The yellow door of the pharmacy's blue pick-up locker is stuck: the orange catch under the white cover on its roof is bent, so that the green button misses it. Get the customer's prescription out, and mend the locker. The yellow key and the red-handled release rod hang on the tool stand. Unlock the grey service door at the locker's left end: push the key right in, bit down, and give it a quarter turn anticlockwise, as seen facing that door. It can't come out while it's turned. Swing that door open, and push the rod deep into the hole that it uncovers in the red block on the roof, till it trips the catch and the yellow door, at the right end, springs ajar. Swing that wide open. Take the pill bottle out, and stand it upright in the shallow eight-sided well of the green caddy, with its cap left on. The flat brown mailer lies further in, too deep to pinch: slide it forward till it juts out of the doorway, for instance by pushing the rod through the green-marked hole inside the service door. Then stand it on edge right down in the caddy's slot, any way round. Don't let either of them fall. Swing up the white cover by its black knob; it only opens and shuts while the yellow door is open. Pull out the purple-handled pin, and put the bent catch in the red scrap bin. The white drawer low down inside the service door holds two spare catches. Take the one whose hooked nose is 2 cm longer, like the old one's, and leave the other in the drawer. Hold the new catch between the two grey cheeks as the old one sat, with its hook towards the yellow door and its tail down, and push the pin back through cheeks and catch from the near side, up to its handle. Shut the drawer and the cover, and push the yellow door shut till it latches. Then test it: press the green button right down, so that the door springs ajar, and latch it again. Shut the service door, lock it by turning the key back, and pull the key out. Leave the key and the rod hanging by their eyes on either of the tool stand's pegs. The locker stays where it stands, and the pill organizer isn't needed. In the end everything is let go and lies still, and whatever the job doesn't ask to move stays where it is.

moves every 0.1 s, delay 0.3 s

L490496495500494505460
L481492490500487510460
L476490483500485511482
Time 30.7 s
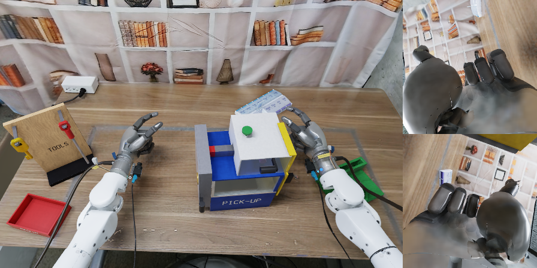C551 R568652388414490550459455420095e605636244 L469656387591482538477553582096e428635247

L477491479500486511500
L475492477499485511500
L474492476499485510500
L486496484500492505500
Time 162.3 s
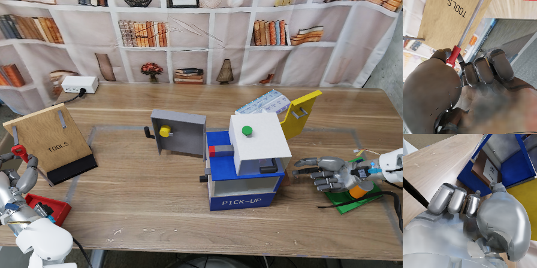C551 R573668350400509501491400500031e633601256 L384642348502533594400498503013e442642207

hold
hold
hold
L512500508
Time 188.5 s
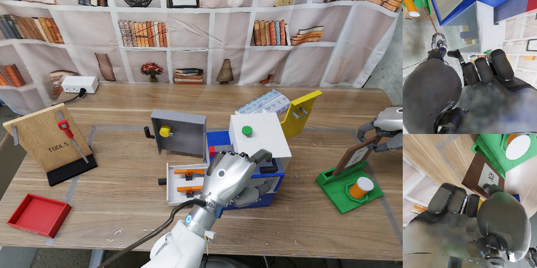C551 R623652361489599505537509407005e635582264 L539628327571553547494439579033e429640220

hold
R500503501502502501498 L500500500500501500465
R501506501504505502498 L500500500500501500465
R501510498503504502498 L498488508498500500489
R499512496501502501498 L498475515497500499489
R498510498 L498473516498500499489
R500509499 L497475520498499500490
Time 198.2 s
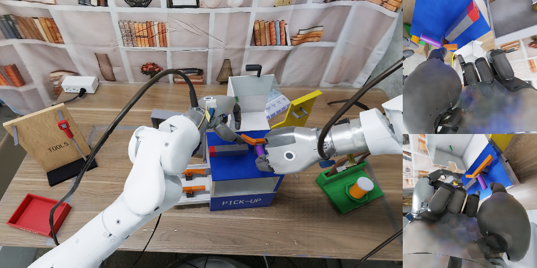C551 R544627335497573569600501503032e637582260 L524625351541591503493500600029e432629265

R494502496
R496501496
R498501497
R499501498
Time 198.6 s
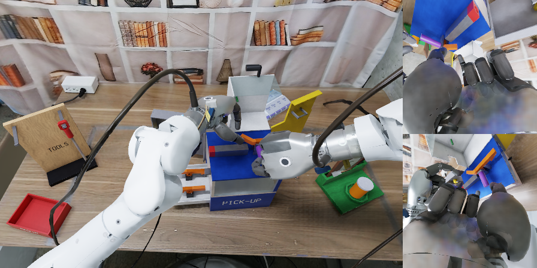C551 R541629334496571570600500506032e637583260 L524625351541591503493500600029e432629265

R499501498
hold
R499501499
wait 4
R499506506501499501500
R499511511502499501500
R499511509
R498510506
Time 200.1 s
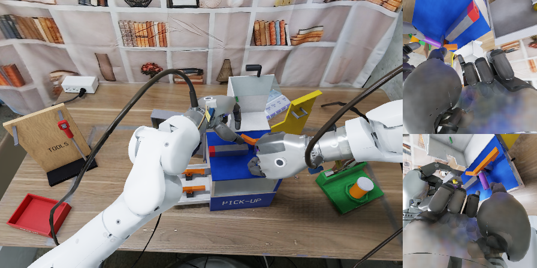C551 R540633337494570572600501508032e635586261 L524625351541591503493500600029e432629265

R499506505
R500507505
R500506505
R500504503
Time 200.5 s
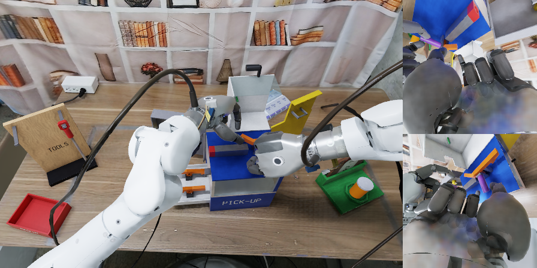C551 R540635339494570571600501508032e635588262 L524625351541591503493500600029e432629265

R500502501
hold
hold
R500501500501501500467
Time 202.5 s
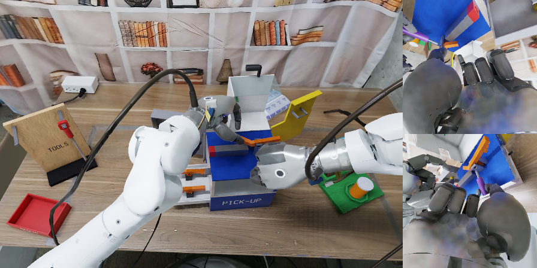C551 R540636333494571571600501508013e637586258 L524625351541591503493500600029e432629265

hold
hold
hold
hold
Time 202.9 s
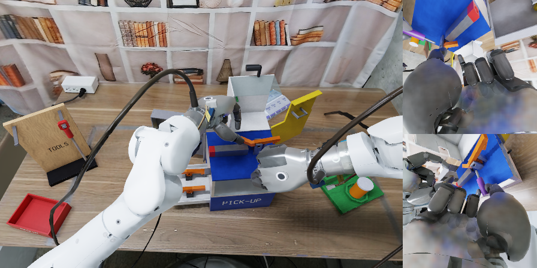C551 R541636331494571570600501508013e637587257 L524625351541591503493500600029e433629266

L509506501500502501500
L517511502500504502500
L520514502500505502500
L518513502500504501500
L510509501
L507509500
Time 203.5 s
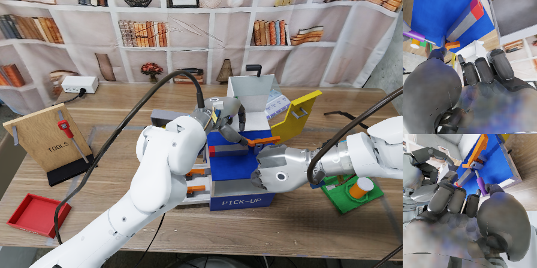C551 R540636331494571571600501508013e637587257 L528628352539592502496500600029e434629266

L506510500
L505509499
L504508499
L503507500
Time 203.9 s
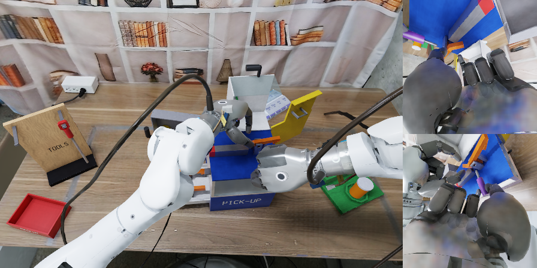C551 R540636331494571571600501508013e637587257 L532631353539592501498500600029e436629267

L503508499
L503508499
L504508499
L504508499
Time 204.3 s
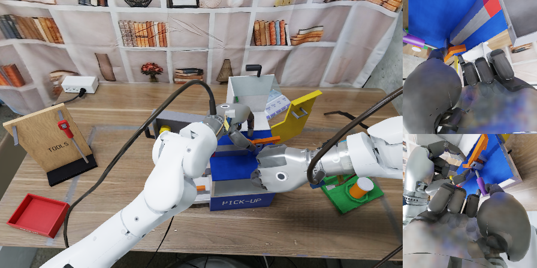C551 R540636331494571571600501508013e637587257 L533635353539592501498500600029e437630266

L503507500
L501504500
hold
hold
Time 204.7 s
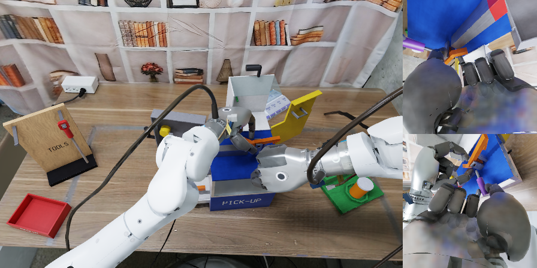C551 R540636331494571571600501508013e637587256 L535637353539592501498500600029e437631265

hold
L501500499500500501469
L501500499501500501469
L500499500501500500493
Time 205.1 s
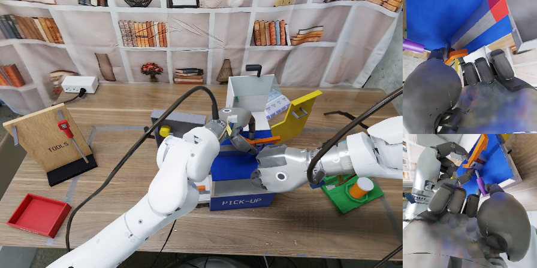C551 R540636331494571571600501508013e637587256 L535638353539592501498500600029e437631265

L499499502500500500494
L499499502500500500494
L499489502
L499479502
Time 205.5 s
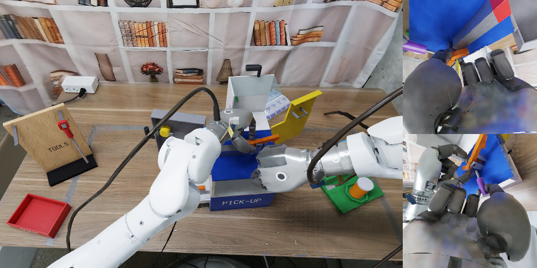C551 R540636331494571571600501508013e637587256 L535638352538592501499500600009e438631265

L499471502
L500466503
L488465504504501499495
L476467504506502500496
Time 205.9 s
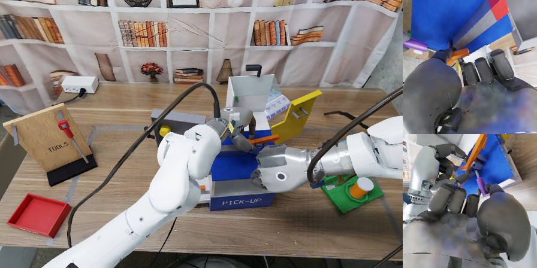C551 R540636331494571571600501508013e637587256 L535634351537593499499502600008e437630267

L465479504507502502496
L462490501506502502496
L460497500505502502496
L472498501504501502496
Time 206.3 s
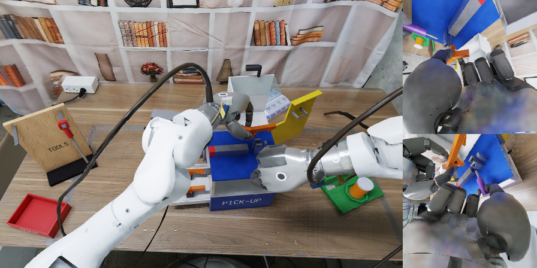C551 R540636331494571571600501508013e637587256 L528623353537593504503495600007e432627268

L472500500504501502496
L468502498504502502496
L459504500505501502496
L471503500503500502496
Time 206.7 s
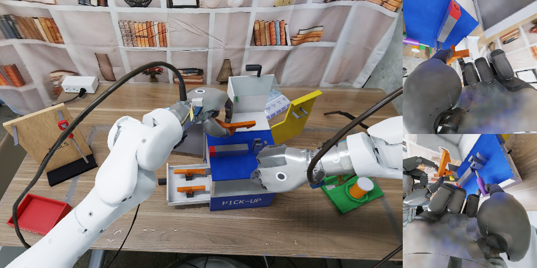C551 R540636331494571571600501508013e637587256 L516622353535593508506489599007e422625261

L471506498502500502496
L469506496504502502496
L460509498504501503496
L471508499
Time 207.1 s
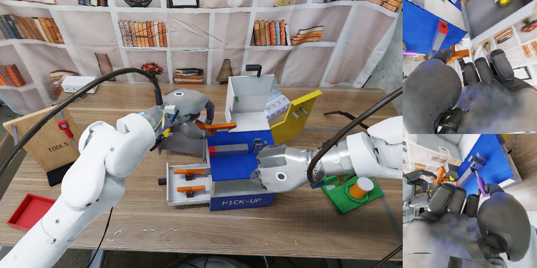C551 R540636331494571571600501508013e637587256 L505623353534593513508484598007e415623254

L472509499502500502496
L469510497503501502496
L461514497503500503496
L472511498e487489481
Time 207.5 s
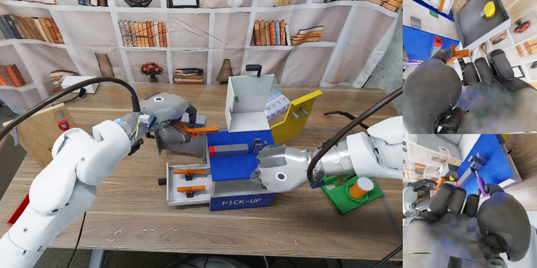C551 R540636331494571571600501508013e637587256 L494625352532593517510479597007e408621245

L472512497501500502496e489489482
L468513496502501502496
L462515496502500502496
L473512497
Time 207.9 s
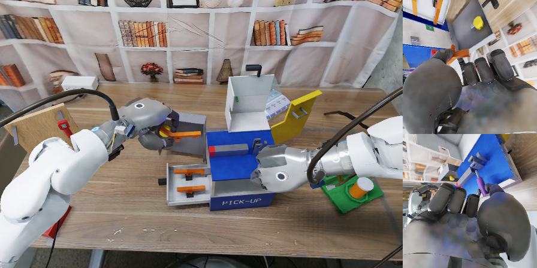C551 R540636331494571571600501508013e637587256 L481629352530593521512475596007e402617236

L474512496501499502496
L470513495502500502496
L463516495502500503496
L473512497
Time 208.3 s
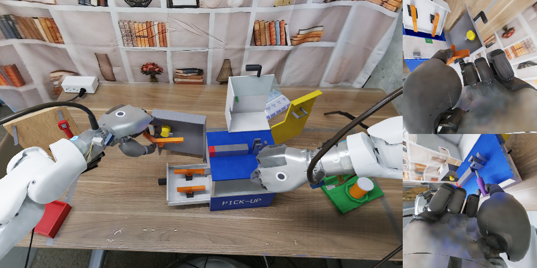C551 R540636331494571571600501508013e637587256 L471633351528593523513472595007e400615230

L474512497501499502496
L470514495502500503496
L464517495501499503496
L475512496
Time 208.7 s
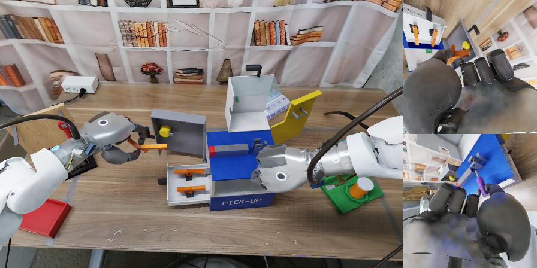C551 R540636331494571571600501508013e637587256 L460638350526593526514470594007e399613225

L475512496500499501496
L471514495501500502496e496492493
L464517495501499503496e496492492
L475512495
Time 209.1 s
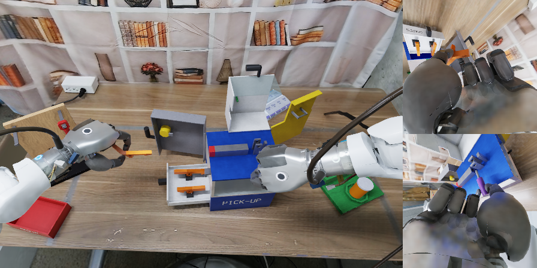C551 R540636331494571571600501508013e637587256 L449643348523593528515468594007e398612221

L476512495500499502496
L471513494501500503496
L465516494501499503496
L475511496
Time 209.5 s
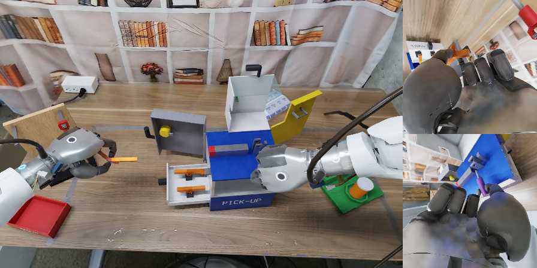C551 R540636331494571571600501508013e637587256 L439648347520593529516467593007e397610219

L476511495500499502496
L471513494501499503496
L465515493501499503496
L476510495
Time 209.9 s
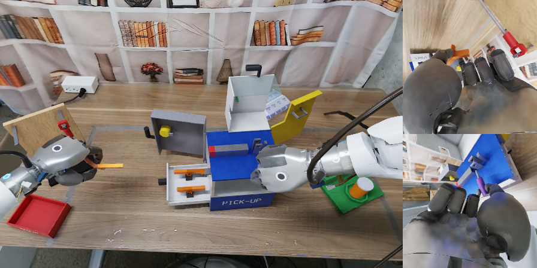C551 R540636331494571571600501508013e637587256 L427653344517594531517466593007e397609218

L476510495500499502496
L471512494500499503496
L465514493500498503496
L476508495
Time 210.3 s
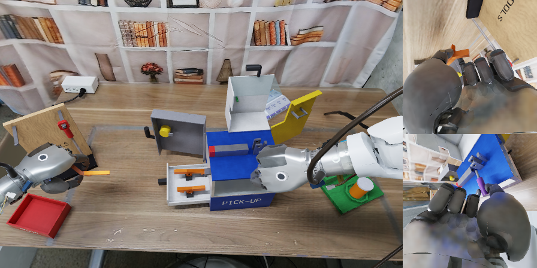C551 R540636331494571571600501508013e637587256 L417658342514594532517466592007e396608218

L476507495500499502496
L471510493500499503496
L465513492500498504496
L477508494e496492503
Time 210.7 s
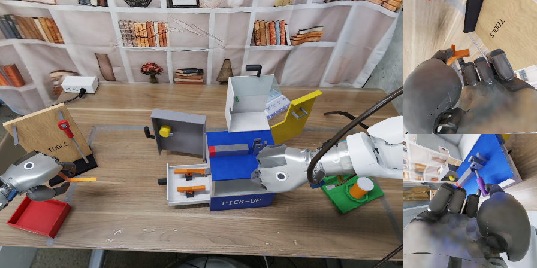C551 R540636331494571571600501508013e637587256 L406663340510594533517466592007e395607219

L477507494499498502496e496491503
L471511491499498503496
L467514489498498504496
L477509492499499503496
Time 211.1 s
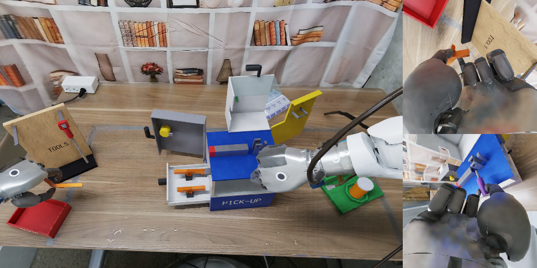C551 R540636331494571571600501508013e637587256 L395667338506594533516466593007e394605220

L481504495499499502496
L482504494499498502496
L483504495
L486503496500499502496
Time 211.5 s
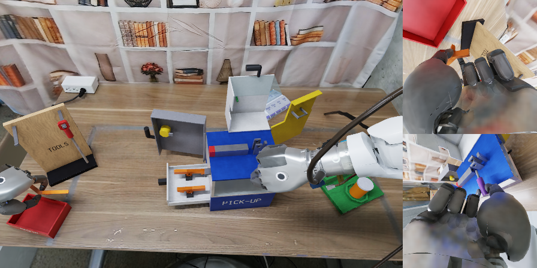C551 R540636331494571571600501508013e637587256 L385671334501595532516468593007e393603222

L488502497
L491502497
L492502497499499501496
L493502498
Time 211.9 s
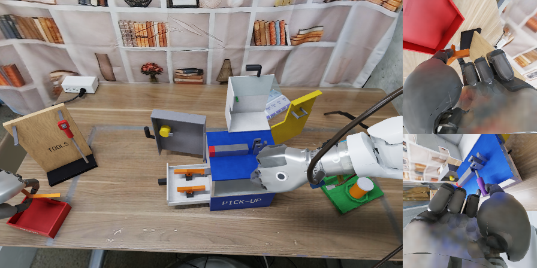C551 R540636331494571571600501508013e637587256 L379672332498595532515469594007e393601223

L493501498
L493501498500500502496
L495501498
L498500500
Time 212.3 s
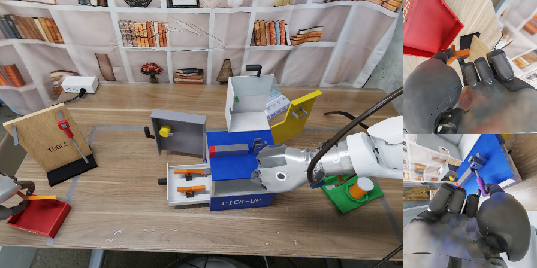C551 R540636331494571571600501508013e637587256 L375673331497595531515469594007e393601224

hold
hold
hold
hold
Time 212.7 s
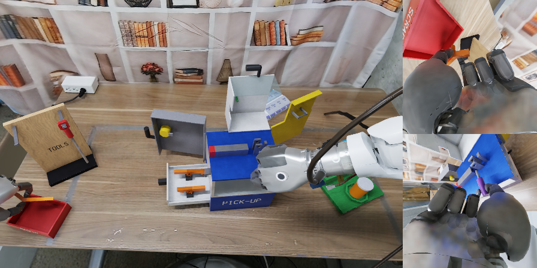C551 R540636331494571571600501508013e637587256 L375673331496595531515470594007e393600226

L499505501496501495496
L500510501493503489496
L498512504495502491496
L498508509498501495496
L500502509
L502503507
L501506503
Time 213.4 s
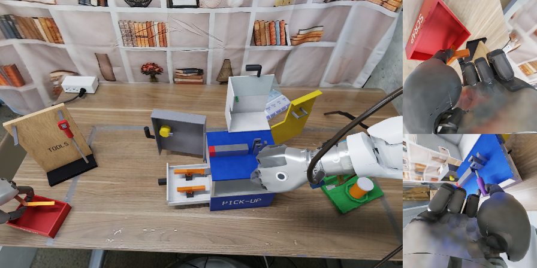C551 R540636331494571571600501508013e637587256 L374679329506597524516476596007e394601239

L502510500
L501505501
L501505501
L501506501
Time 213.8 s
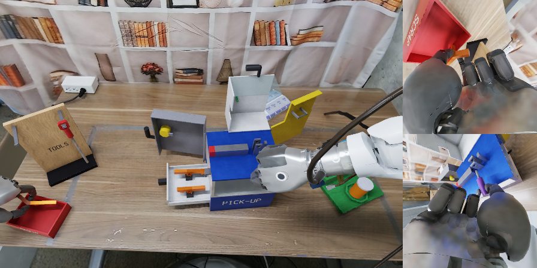C551 R540636331494571571600501508013e637587256 L374681331507597524516476596007e396601246

L501507501
L501507500
L501504501
hold
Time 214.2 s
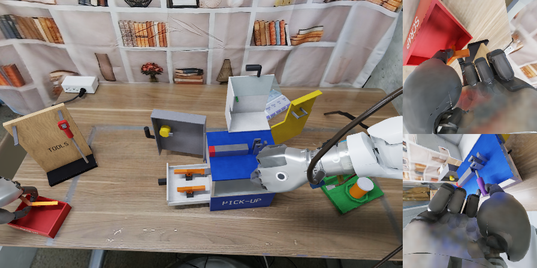C551 R540636331494571571600501508013e637587256 L374683331507597524516476596007e396602248

hold
hold
hold
hold
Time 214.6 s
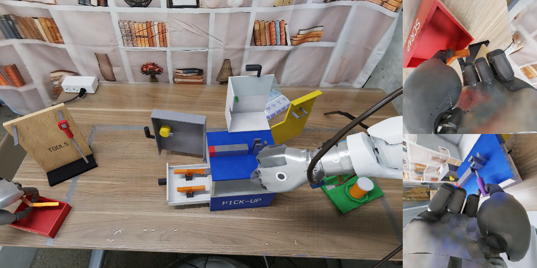C551 R540636331494571571600501508013e637587256 L374684331507597524516475596007e397602249

hold
hold
L500500500500500500528
L500500500500500500528
L500500500500500500517
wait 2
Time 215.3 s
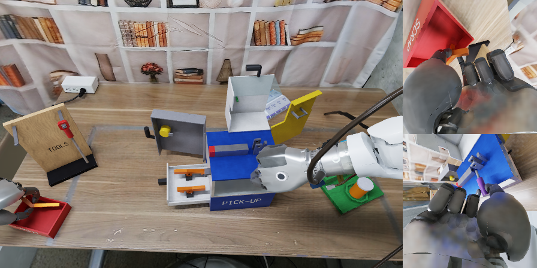C551 R540636331494571571600501508013e637587256 L374684331507597524516475596020e397602249

hold
hold
L500487500
L500475500
L507468499499500499500
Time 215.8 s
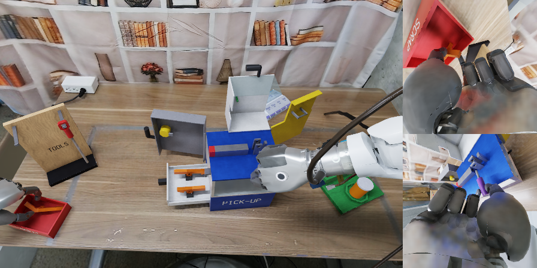C551 R540636331494571571600501508013e637587256 L374684331507597524516475596030e397602248

L515470500498500498500
L526483500496500497500
L533494503496500496500
L538499504496500496500
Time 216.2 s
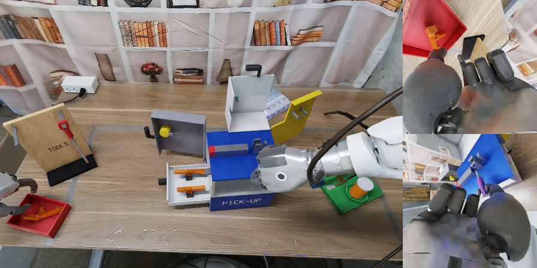C551 R540636331494571571600501508013e637587256 L376674333509597524513475596030e394600241

L524500502498500498500e499501485
L524499503498500497500e499500487
L530501504495499496500
L539501506495499496500
